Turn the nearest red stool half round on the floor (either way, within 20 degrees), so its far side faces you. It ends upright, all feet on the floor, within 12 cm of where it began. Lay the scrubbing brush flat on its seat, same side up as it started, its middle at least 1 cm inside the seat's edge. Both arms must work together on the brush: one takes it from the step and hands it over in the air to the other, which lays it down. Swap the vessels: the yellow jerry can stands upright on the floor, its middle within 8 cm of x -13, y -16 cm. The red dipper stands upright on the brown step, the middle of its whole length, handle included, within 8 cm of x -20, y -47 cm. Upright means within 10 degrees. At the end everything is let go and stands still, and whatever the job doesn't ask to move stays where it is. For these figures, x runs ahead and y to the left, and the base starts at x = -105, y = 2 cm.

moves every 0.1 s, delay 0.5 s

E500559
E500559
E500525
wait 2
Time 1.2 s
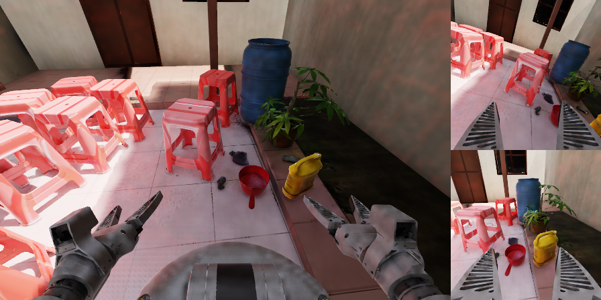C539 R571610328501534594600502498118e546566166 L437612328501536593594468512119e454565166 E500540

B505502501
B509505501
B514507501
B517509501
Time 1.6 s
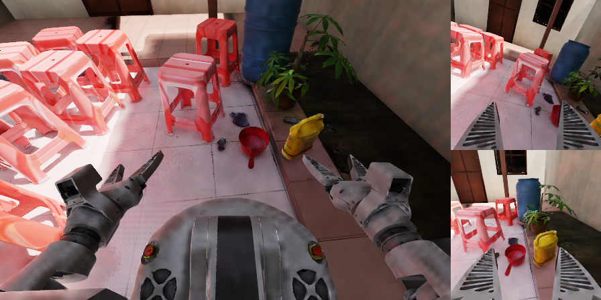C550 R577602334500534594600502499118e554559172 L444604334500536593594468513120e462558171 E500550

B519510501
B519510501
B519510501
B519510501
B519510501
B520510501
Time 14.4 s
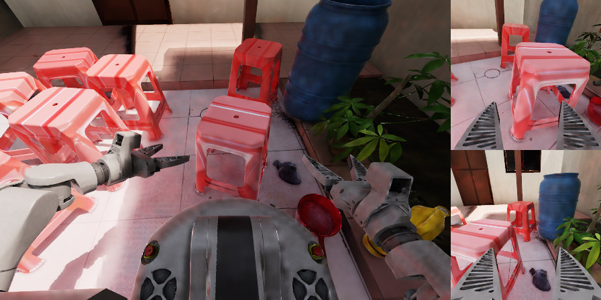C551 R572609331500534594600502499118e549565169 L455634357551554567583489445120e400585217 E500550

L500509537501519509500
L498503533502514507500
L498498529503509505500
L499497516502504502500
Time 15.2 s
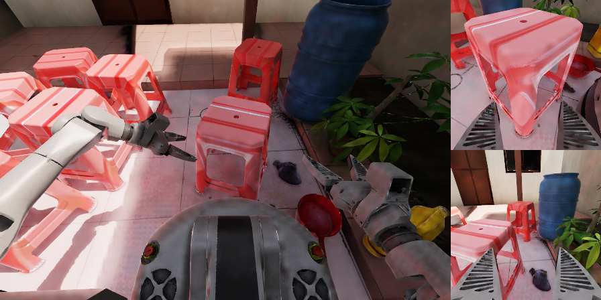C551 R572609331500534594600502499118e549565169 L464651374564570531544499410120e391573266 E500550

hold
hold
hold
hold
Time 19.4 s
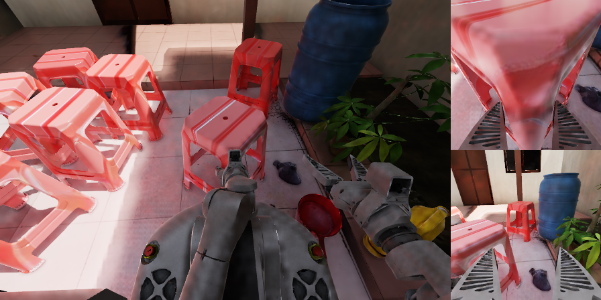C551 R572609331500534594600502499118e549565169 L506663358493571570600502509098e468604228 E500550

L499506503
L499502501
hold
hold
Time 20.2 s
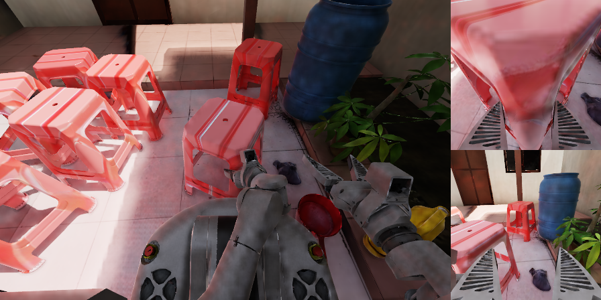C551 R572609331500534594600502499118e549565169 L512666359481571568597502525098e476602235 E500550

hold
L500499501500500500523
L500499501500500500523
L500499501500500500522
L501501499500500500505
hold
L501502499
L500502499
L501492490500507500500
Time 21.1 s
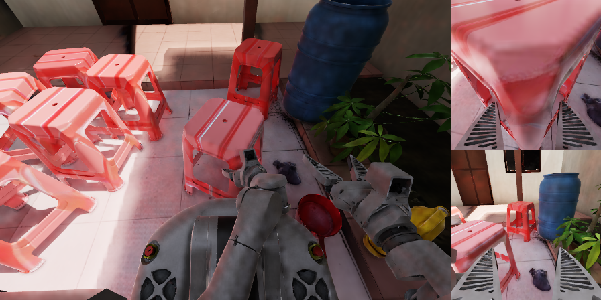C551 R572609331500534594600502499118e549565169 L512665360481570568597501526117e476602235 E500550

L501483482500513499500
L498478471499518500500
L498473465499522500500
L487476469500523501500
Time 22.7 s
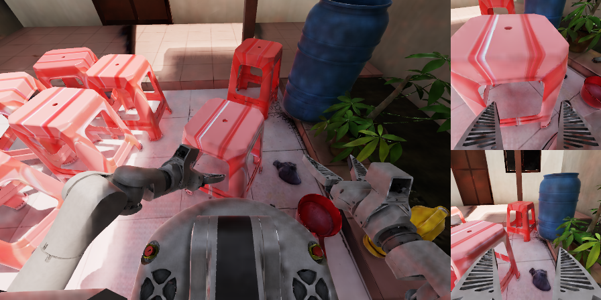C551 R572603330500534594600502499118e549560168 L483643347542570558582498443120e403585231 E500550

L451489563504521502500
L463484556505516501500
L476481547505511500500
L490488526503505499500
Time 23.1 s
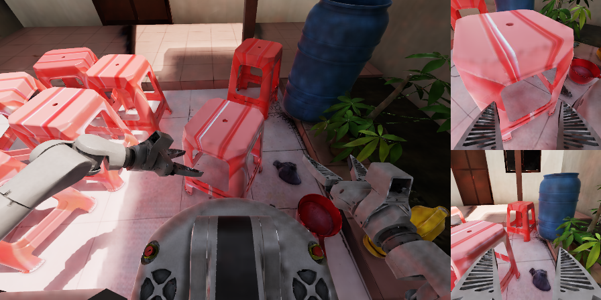C551 R572609331500534594600502499118e549565169 L467651357559570539558497418120e385569248 E500550

L497491515
L500497503
hold
hold
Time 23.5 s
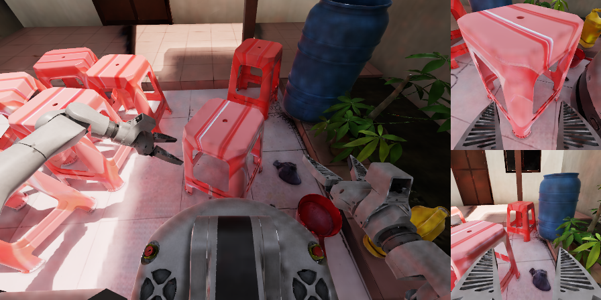C551 R572609331500534594600502499118e549565169 L451652373567571522533498406120e388564271 E500550

L512512503500502501500
L523525507
L528527510501503500500
L526523510501503500500
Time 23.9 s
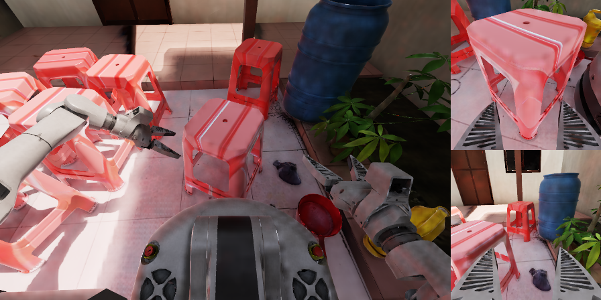C551 R572609331500534594600502499118e549565169 L449650378568570522531500405120e391564278 E500550

L522518509501503500500e515500521
L518515508e513497519
L510507511501501500500
L510506507
L507504504501501500460
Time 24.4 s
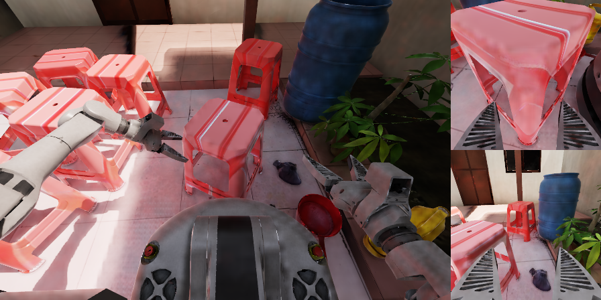C551 R572609331500534594600502499118e549565169 L457659379568571520528500404120e396567283 E500550

L502502502501501500460
L500501500500500500460
L499501500500500500460
L499501500500500500460
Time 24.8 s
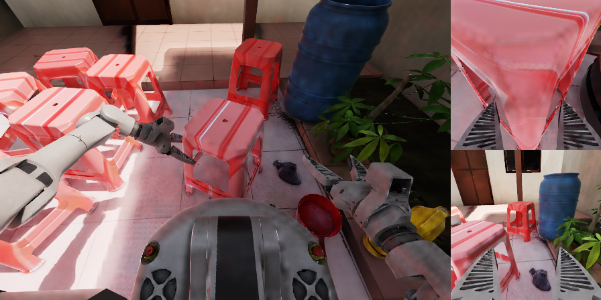C551 R572609330500534594600502499118e549565169 L464665382568571518525500403120e401567289 E500550

L501496496500497500490
L502491493500494500490
L505490486500489500490
L507492480499485500490e471498456
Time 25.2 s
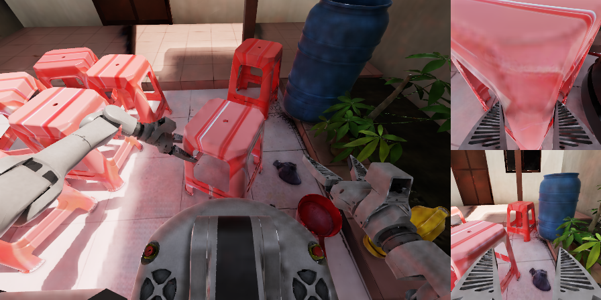C551 R572609330500534594600502499118e549565169 L465666382569570518524501403101e402568290 E500550

L511499471498481500490e474499451
L513504467498479501490
L516508466498479501490
L521510463497480500490
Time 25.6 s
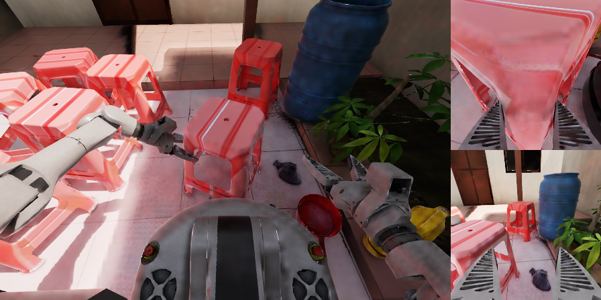C551 R572609330500534594600502499118e549565169 L466663381567570523530502405100e398568284 E500550

L523508468498480500490
L526507472498480499490
L529504476499480498490
L529502480499480499490
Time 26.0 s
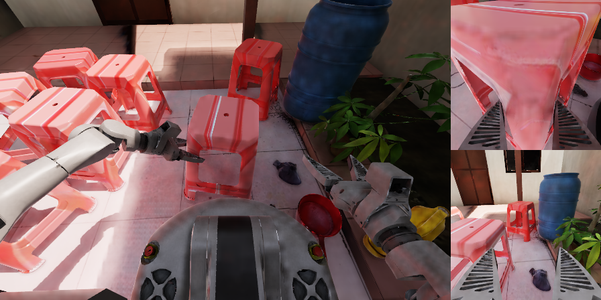C551 R572603330500534594600502499118e549560168 L471654374558570542556503417100e390565266 E500550

L531500484499480498490
L533498487500479498490
L534498489500478498490
L533497493500478498490
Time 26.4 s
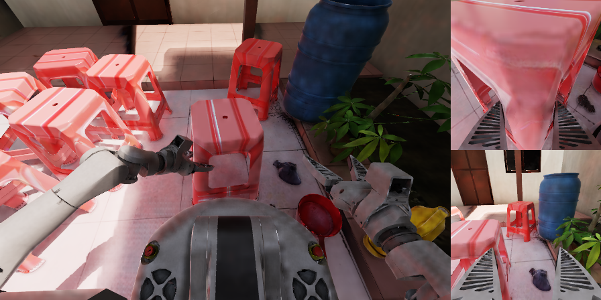C551 R572603330500534594600502499118e549560168 L478657365543571556578502438100e394576251 E500550

L532496496500479498490
L529498499500480498490
L527497502501480498490
L526498503501480498490
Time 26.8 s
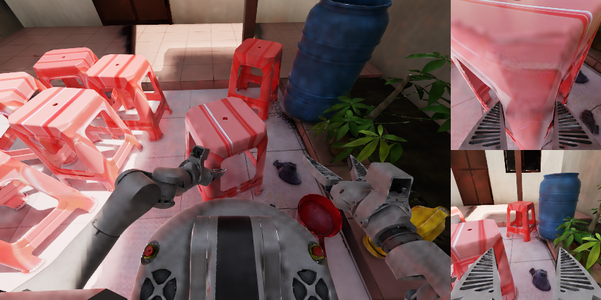C551 R572603330500534594600502499118e549560168 L488658359524571566593502463099e413593242 E500550

L524498505500481499490e570496494
L522498506500482499490e567491497
L521498503500486498490
L518499503500490498490
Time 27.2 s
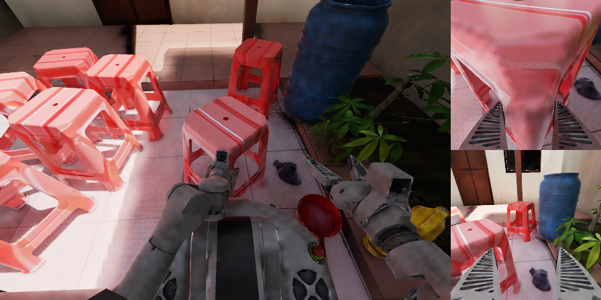C551 R572603330500534594600502499118e549560168 L500657357505571571600502491099e440602236 E500550

L507504504500495499490
L502509503
L499507502e505498497
L499502502e505498496
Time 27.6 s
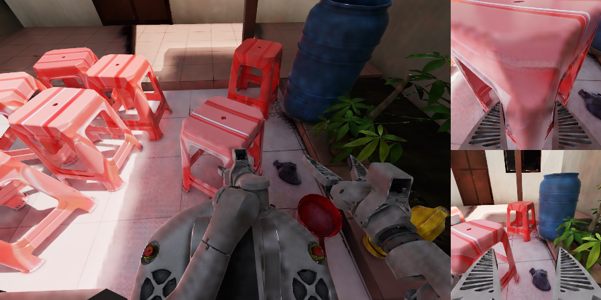C551 R572603330500534594600502499118e549560168 L508657358487570570599502516099e464601235 E500550

hold
hold
hold
R507516493498502501500 L500500499500500500523
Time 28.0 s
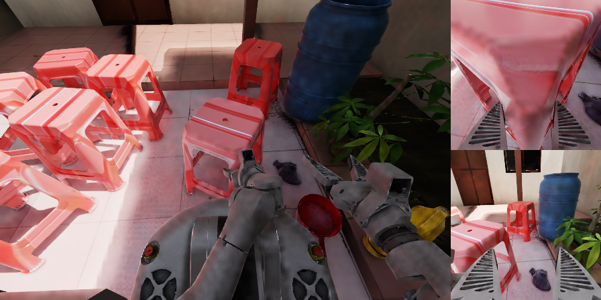C551 R572603330500534594600502499118e549560168 L511660359484570569597501522098e470600237 E500550

R513531486495504503500 L500500499500500500523
R521546479492506505492 L502488488500504500521
R525553476491508505492e502499499 L504476476500508500505
R528557475491509506489e504503501 L502468463500513501500
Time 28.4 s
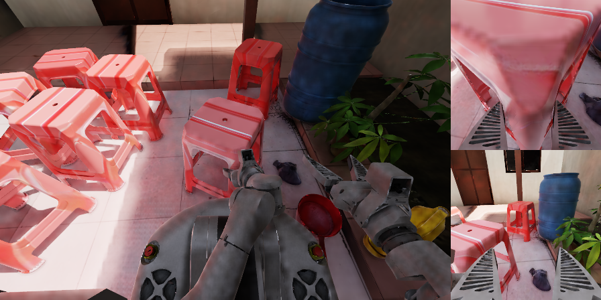C551 R572603330500534594600502499118e549560168 L511660359483570569597501523098e471599236 E500550

R529558477491509507494 L501462457500517502500e479500460
R531556481491511508489 L494467469503519504500e469502471
R532556483490512508492 L487473482505519506500
R533556485490512509488e508525514 L483475491507520508494
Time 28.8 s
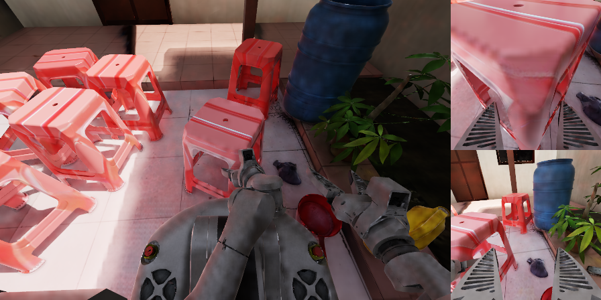C551 R578617324504541591599506492112e547560168 L512656357486570570598500519119e469599233 E500550

R533557487491513510492e512527517 L484474495508520508494
R533557490491513509488 L485474498507520507493
R533556492491514509492 L486474500507521507500
R531556493492515508488 L488473502507521508495
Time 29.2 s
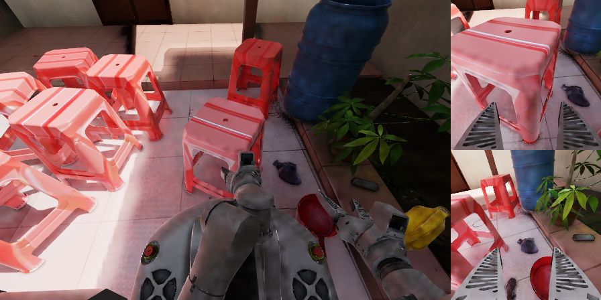C551 R591641314512554583596515477098e547564171 L513641345502567574600502496120e459600223 E500550

R530557494492516508492e506532533 L489473502507521508500
R529558493491516508488e509530534 L490472503506521508495
R530558493491515506493 L490473503506521509500
R520544497494511504494 L491473505507520509500
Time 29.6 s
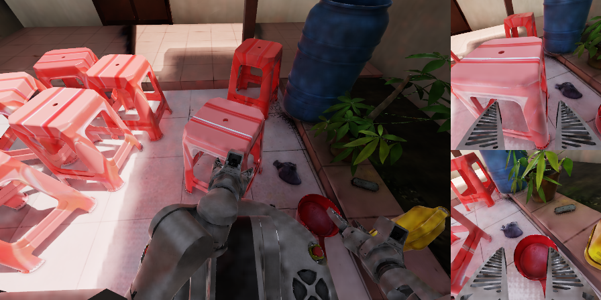C551 R605664307519567572587522456081e550575178 L507630343517560578594512469111e436600226 E500550

R512531500496508503500 L492474505507520508500
R506515501498504502500 L494474506506521508494e446441522
R501505503e509502500 L494476505506521508494e452435518
Re510499495 L492476508507520509494
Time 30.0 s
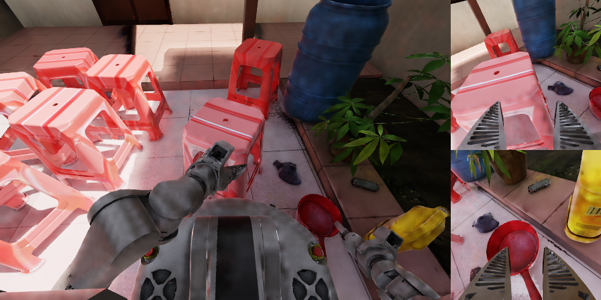C551 R618688302526578557572523435064e551586191 L504619344535556575580524445104e412593237 E500550

R503499499 L494480505505520509500
R502499499 L494480507505520509495
L494480508506520509500
L493480509507520509500
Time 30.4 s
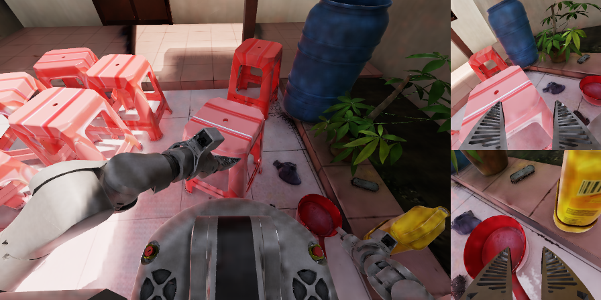C551 R622699301528582550565522427061e552592199 L502608346550554568558537427098e392574246 E500550

L493479510507519508500
L494484509506514506500e500494507
L495486509505510505500e502507507
Re506499496 L499491505502505501500
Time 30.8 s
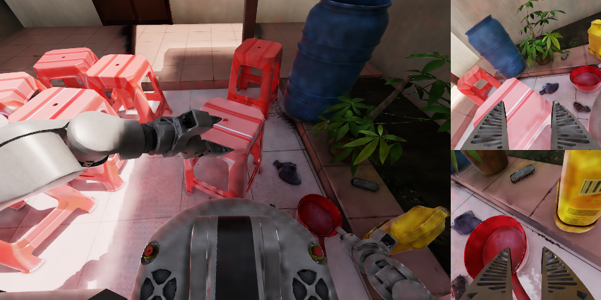C551 R622699301528582550565522427061e554592198 L500598349562555555531548418091e381552250 E500550

Re506499496 L499493505
L499498502
R499502499
R499502499
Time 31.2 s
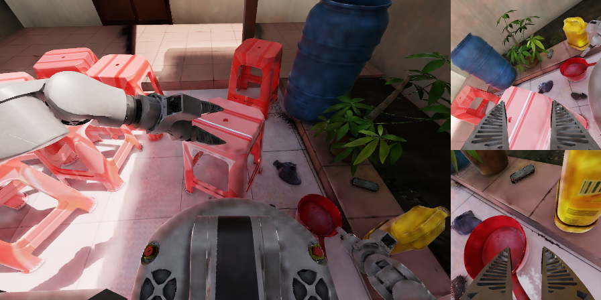C551 R622699301528582550565522427061e554592198 L498592351569558544505556417090e379542253 E500550

hold
hold
hold
hold
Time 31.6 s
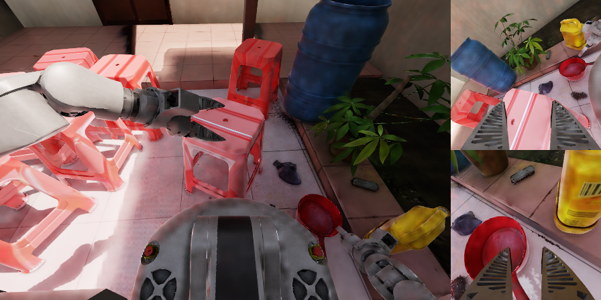C551 R623699301528582550565522427061e555592198 L498590352570557543503558418090e379544253 E500550

hold
R504511509500500500491
R508523518500500500491
R509521523
R510521524
R511524525
R508517520
R507514518
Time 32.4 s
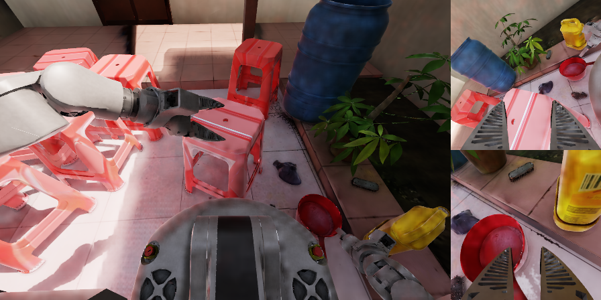C551 R623703302528582549565522427054e557593200 L498590352570557543503558418090e379544253 E500550

R507517518
R507515518
R506511516
R503505510501499500460
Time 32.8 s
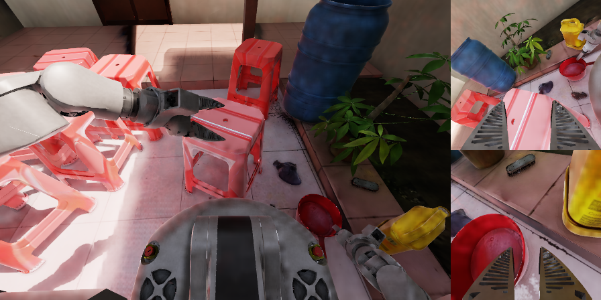C551 R627713309528582549565522427051e560598209 L498590352570557543503558418090e379544253 E500550

R501500507501499500460
R501498504500500499468
R501498504500500499488
R500498505501500500489
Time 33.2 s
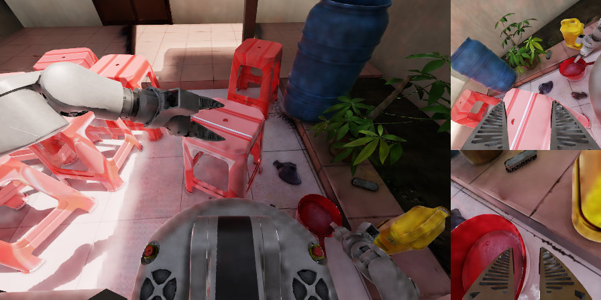C551 R629719313528582549565522427051e562600217 L498590352570557543503558418090e379544253 E500550

R499497506501500500489
R500497505
R501496503
R500495502
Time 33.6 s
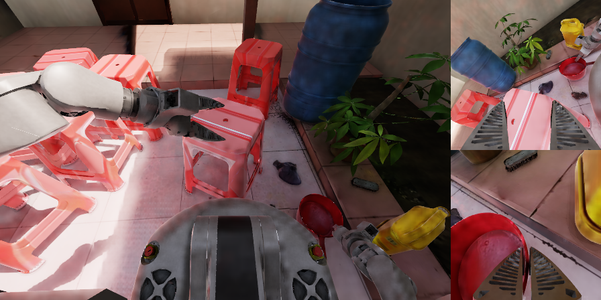C551 R630721314528582549565521427012e563601218 L498590352570557543503558418090e379544253 E500550

R500475500
R500456498
R500447497
R498448495
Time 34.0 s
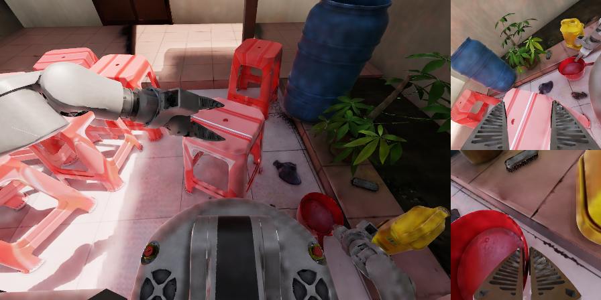C551 R630720315528582550565522427011e563600218 L498590352570557543503558418090e379544253 E500550

R499469495
R499491496
R499501496
R500501497
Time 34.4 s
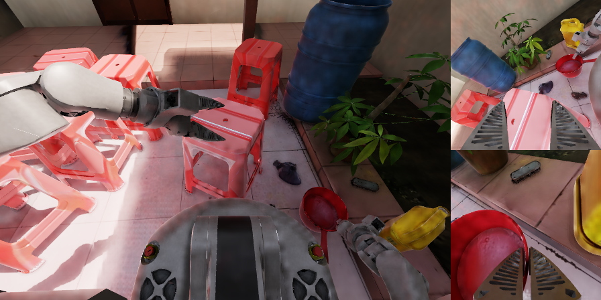C551 R630708317529582550565522427011e562599214 L498590352570557543503558418090e379544253 E500550

R500500498
R500500498
hold
hold
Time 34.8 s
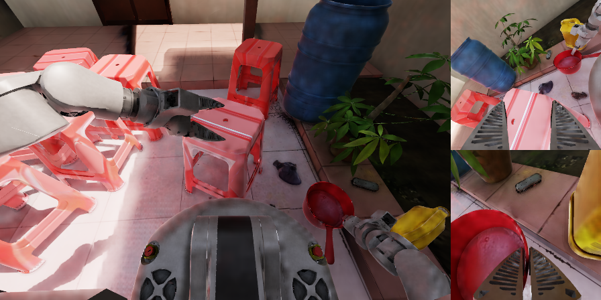C551 R630697316528582550565522427011e562598210 L498590352570557543503558418090e379544253 E500550

hold
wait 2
R498501487497497500490
R497502473494495500490
R498503453494495500490
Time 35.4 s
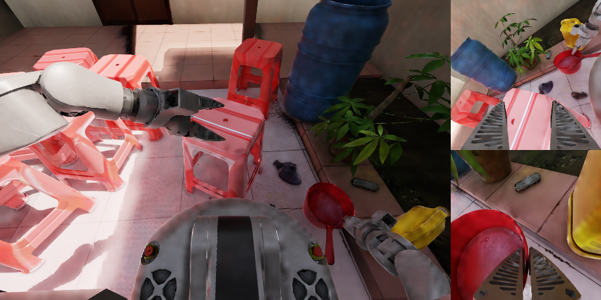C551 R630697316528582550565522427011e562597209 L498590352570557543503558418090e379544253 E500550

R498503440495496500490
R501503430496498500490
R504501431
R509501431
R512502431499501499490
R519502431499502499490
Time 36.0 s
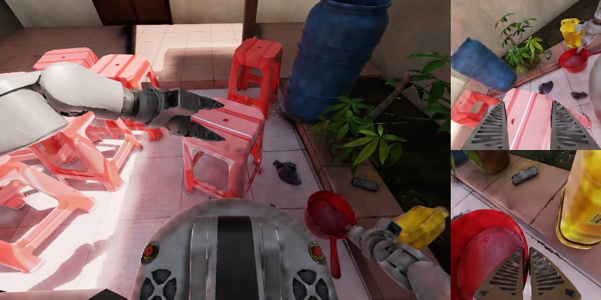C551 R629698303525585546569518430011e563594201 L498590352570557543503558418090e379544253 E500550

R522502431499503499490
R529501435499503499490
R533502438499503500490
R541501445499504499490
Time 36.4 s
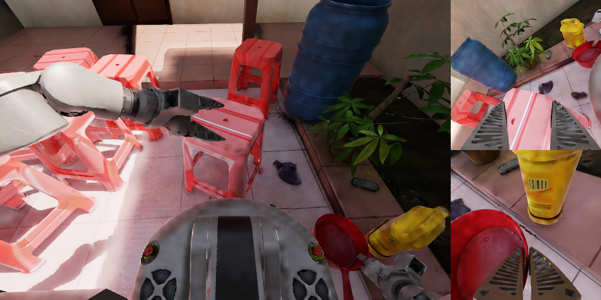C551 R630698278524586545570517430011e562583185 L498590352570557543503558418090e379544253 E500550

R546501452499504499490
R553500463500505500490
R558500471500506500490
R562501485500506500490
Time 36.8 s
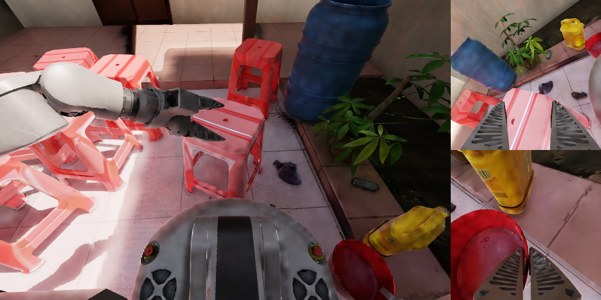C551 R639698252526586544567517428011e562575177 L498590352570557543503558418090e379544253 E500550

R562502494500507500490
R564500507501507500490
R564500515501508500490
R553500518501506500490
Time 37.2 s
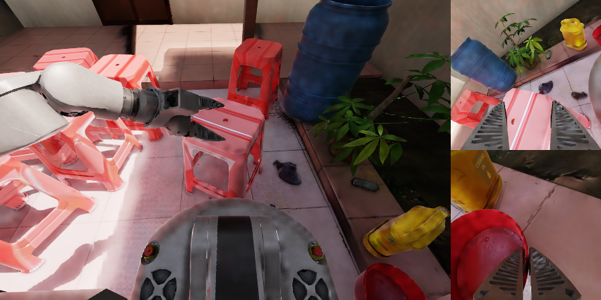C551 R659698233529586541562516423011e570574176 L498590352570557543503558418090e379544253 E500550

R541500518501505500490
R527502513500503500490
R521501511500502499490
R513504507
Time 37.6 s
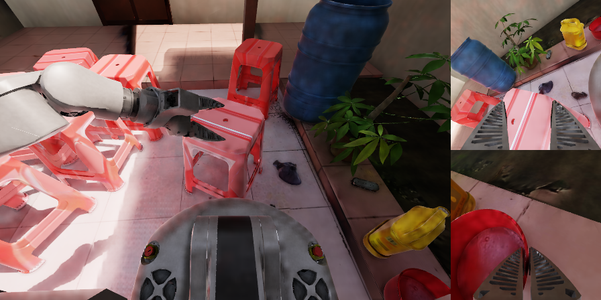C551 R684698229534586538553516417011e585579185 L498590352570557543503558418090e379544253 E500550

R509506505500501500490
R507505504
R506503505
R504502504
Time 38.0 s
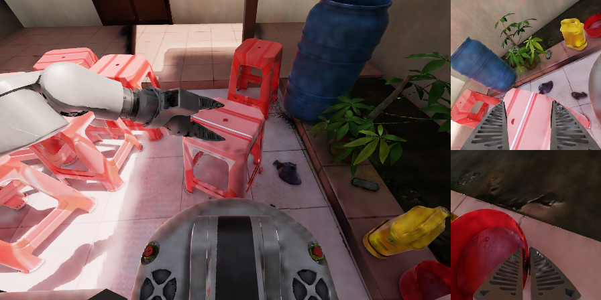C551 R698699234536586535548516414011e596582197 L498590352570557543503558418090e379544253 E500550

R503501503
R502501502
R501501502
hold
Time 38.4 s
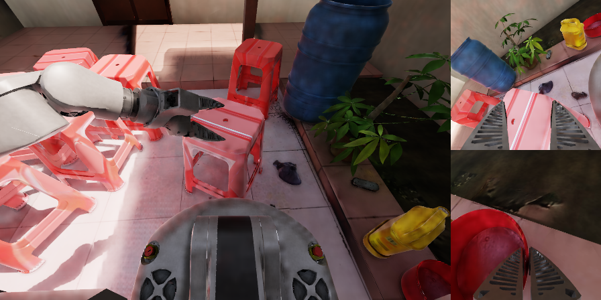C551 R701701235536586535546515413011e599583201 L498590352570557543503558418090e379544253 E500550

hold
hold
hold
hold
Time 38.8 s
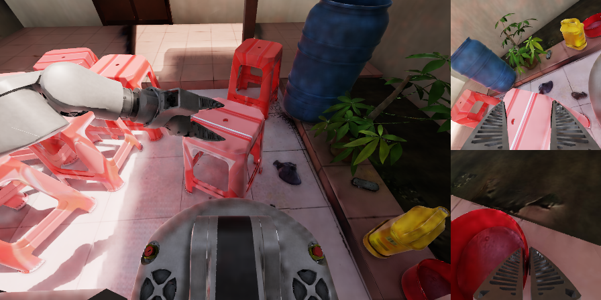C551 R702701235537586535546516413011e600583203 L498590352570557543503558418090e379544253 E500550

R501500500500500500532
R501500500500500500532
R500500499500500500525
R499501498500500500505
R499501498
R499501498
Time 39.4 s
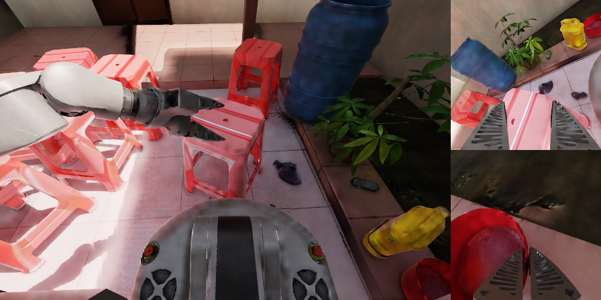C551 R702701236537586535547516413014e600583203 L498590352570557543503558418090e379544253 E500550

R499501498
hold
hold
R493485493
